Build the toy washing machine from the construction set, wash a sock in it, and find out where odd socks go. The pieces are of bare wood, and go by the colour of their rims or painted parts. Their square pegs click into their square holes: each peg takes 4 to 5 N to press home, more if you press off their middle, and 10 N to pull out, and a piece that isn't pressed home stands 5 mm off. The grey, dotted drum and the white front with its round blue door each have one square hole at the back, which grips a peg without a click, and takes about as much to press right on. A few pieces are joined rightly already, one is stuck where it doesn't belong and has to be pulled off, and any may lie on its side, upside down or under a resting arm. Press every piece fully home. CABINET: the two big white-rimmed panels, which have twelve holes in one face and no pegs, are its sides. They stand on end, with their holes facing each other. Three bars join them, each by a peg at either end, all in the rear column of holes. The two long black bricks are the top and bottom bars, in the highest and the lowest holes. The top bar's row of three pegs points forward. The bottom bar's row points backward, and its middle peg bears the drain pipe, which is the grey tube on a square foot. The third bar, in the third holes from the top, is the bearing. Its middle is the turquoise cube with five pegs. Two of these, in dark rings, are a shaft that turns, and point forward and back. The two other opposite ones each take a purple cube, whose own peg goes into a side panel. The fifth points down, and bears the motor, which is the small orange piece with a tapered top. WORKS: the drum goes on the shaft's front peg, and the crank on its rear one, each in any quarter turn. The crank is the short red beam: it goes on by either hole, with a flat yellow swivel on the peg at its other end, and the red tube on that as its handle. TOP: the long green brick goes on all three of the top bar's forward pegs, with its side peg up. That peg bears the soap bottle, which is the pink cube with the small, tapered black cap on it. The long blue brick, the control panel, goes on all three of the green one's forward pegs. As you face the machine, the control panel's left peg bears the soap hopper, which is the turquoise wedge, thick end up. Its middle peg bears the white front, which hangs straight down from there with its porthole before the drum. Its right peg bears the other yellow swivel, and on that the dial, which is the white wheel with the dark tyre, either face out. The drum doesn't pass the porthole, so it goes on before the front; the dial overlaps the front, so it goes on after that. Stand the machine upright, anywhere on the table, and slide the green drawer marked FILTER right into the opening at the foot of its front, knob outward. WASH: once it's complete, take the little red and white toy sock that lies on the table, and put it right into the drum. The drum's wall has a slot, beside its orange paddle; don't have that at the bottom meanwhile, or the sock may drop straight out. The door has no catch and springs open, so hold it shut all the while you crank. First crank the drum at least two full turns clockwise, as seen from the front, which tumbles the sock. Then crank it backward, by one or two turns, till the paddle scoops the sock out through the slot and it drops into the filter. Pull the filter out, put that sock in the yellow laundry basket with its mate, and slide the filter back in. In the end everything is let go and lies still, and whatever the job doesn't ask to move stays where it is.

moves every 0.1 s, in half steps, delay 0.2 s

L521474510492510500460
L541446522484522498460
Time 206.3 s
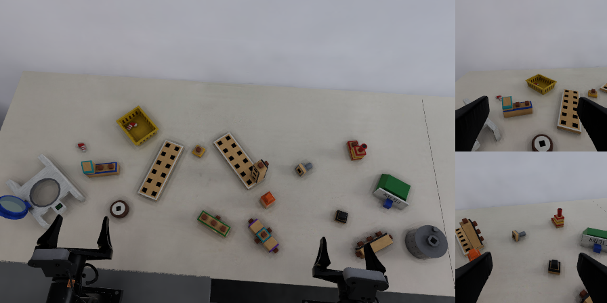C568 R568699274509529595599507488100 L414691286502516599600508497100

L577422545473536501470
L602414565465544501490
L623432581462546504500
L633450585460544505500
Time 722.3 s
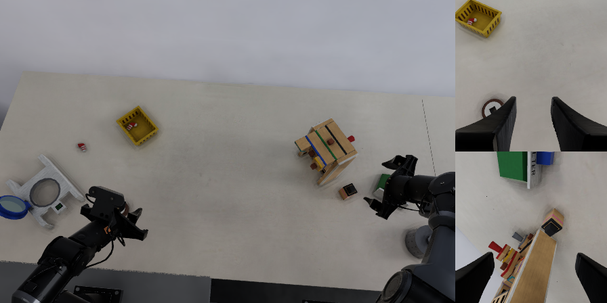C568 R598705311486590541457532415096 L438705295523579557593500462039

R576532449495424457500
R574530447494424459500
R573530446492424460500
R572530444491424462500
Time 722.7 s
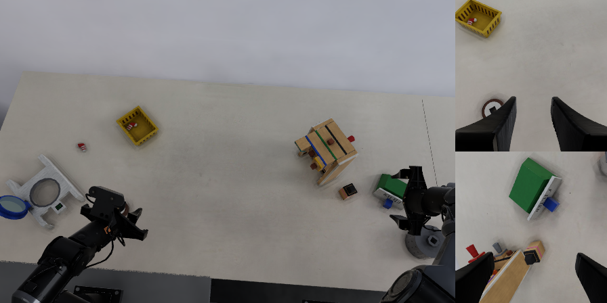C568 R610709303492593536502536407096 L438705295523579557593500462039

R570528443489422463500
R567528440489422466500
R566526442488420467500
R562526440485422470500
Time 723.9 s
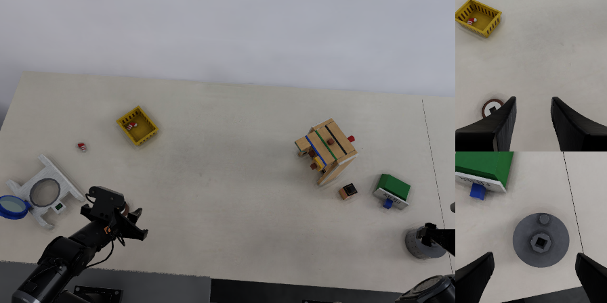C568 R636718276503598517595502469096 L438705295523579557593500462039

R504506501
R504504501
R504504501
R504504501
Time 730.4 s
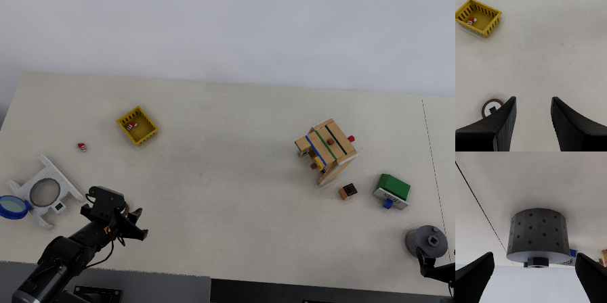C568 R640728272501571570400501501096 L438705295523579557593500462039

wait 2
R494512514
R494522525503498500500
R494526525
R498528521
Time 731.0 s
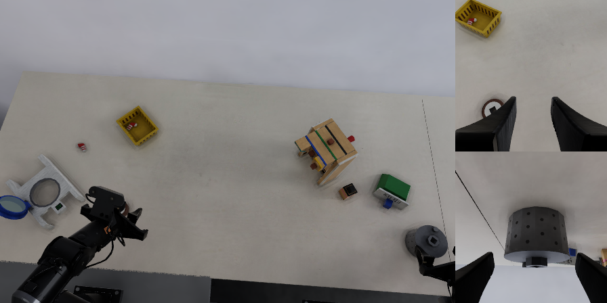C568 R639728273501571570400500501096 L438705295523579557593500462039

R501526518
R503520514
R501518513
R501516510
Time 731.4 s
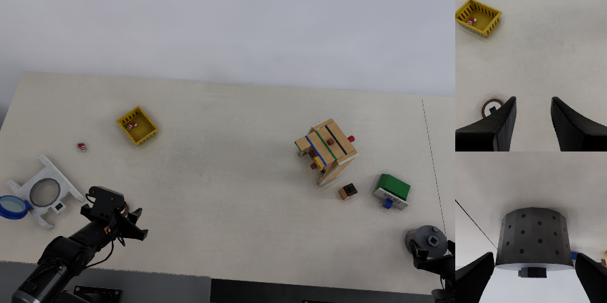C568 R638732277500570571400499501096 L438705295523579557593500462039

R503518511
R501518510
R503516509
R503514509
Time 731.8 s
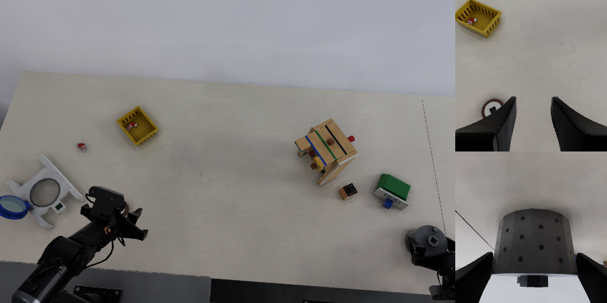C568 R638734279500570571400499501096 L438705295523579557593500462039

R503510506
R504506501
R504504499497498497460
R504504499497498497460
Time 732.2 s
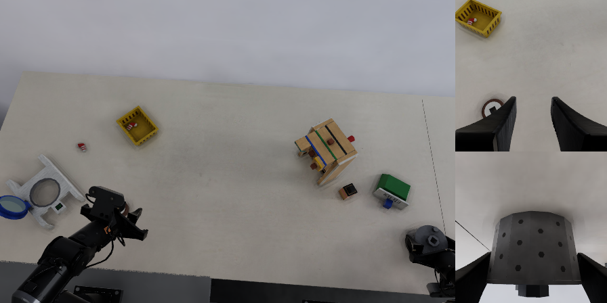C568 R638735281500570571400499501096 L438705295523579557593500462039

R504504499500498497460
R504504499499498496460
R504504499499498496460
R504504499
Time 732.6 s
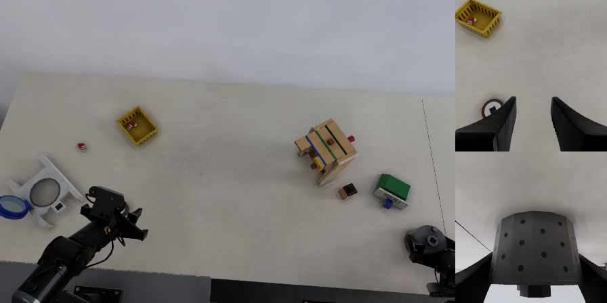C568 R638735281500570571400499501087 L438705295523579557593500462039

R504504499
R504504499
R504504499
R504504499
R503504497
R503504497
R503504497
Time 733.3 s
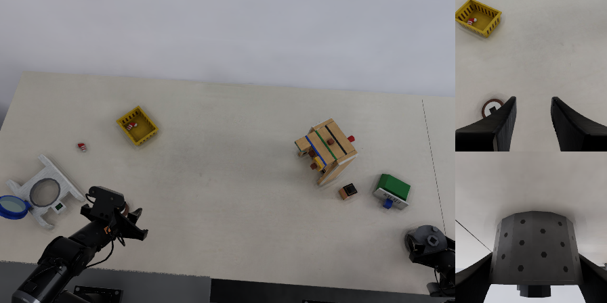C568 R638735281500570571400500501087 L438705295523579557593500462039

R503504497
R503504497
R503504497
R503504497
R501504499
R496472501497496497490 L506504497492492491540
R489442505496490493490 L511506495485484484540
R464438524492472480490 L517514486473476476540
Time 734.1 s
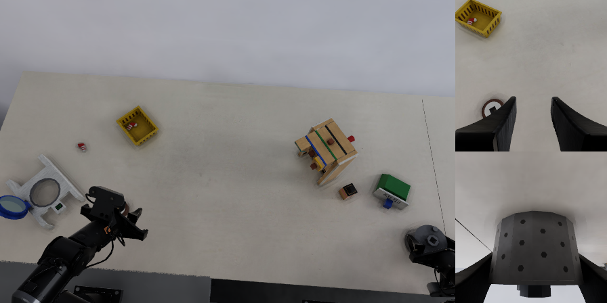C568 R638735281500570571400500501087 L438705295524579557593499463046

R441440540491454470490 L520522478466472471528
R421448551489440463490 L526528469458468468515
R410454548488436459490 L532528464454466467500
R407456542491434456490 L540524461448464461500
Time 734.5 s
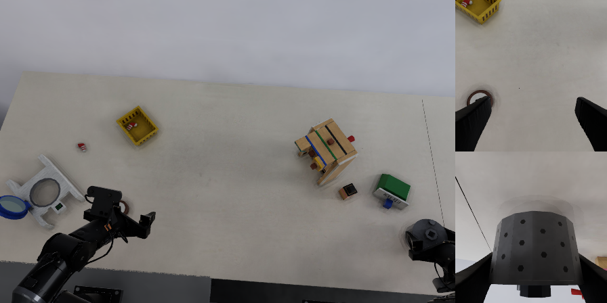C568 R633728285498574567402512483087 L441706293528582551595484475097

R409458538492432455490 L547522457445462458500
R410460531494432453490 L556516457441462457500
R412462527494434453490 L560510456440462455500
R413464520496434453490 L564504457437462455500
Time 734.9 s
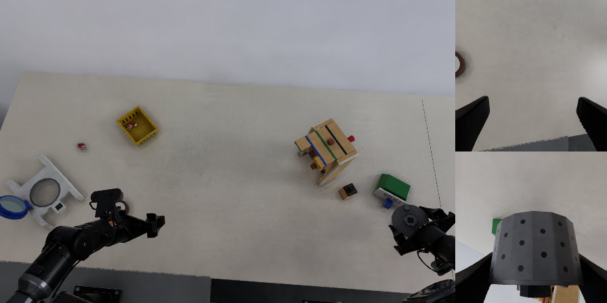C568 R619722293493579561422533448087 L447709287537587533592461501099

R415464516496432453490 L564500457436462457500
R415466507498432455490 L564496460434464458500
R415468502498432455490 L564494460434464458500
R417470492498432455490 L563490464434464458500
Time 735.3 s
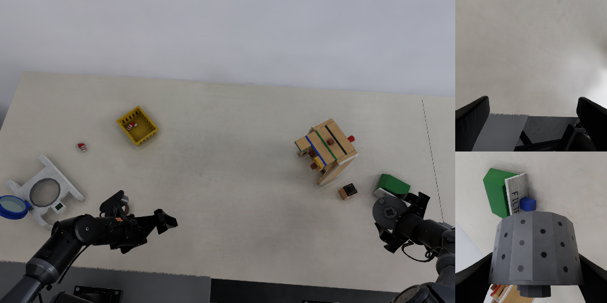C568 R605717297491582556458548423087 L457710281552584515576446535099

R420474483498430455490 L561486468433464459500
R421478471496430456490 L556482474430466459500
R424482462495430457490 L554480478430466459500
R429486455495430457490 L548476487434466461500
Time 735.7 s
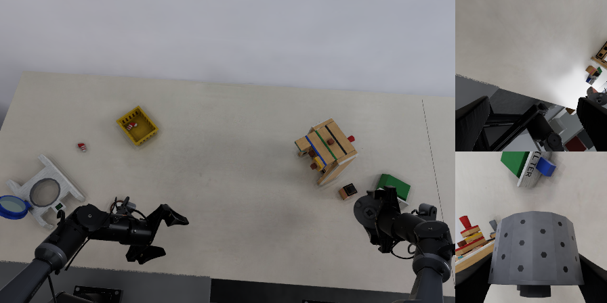C568 R591713297489585552504552415087 L467708278569573501554449567099

R434488450495428457490 L545474492437468461500
R441490445495428457490 L538474502443470464500
R449492444495430457490 L534474506448472467500
R456494443495430455490 L527476510454476470500
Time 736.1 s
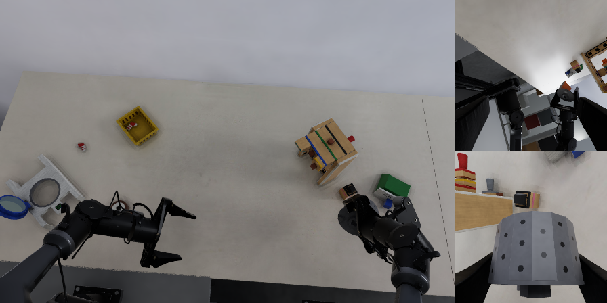C568 R580711290490588546550544425087 L474704277583556494529467590099

R463496444496432453490 L521478510459478473500
R471498453499432453490 L513484504471486481500
R478500460502432453490 L507490496483492488500
R480502486508434453490 L503496492489498494500
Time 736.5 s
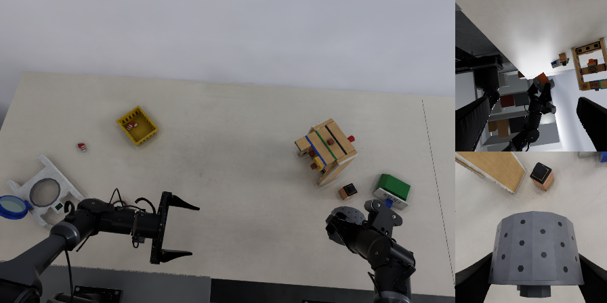C568 R572711283495591542584527453087 L478701281591542496512484598099

R481502510516434454490 L503500489490500496500
R470500549527434459490 L503500489493502496500
R459500576536434462490 L503500489493502496500
R436498590541434468490 L503498489493502496500
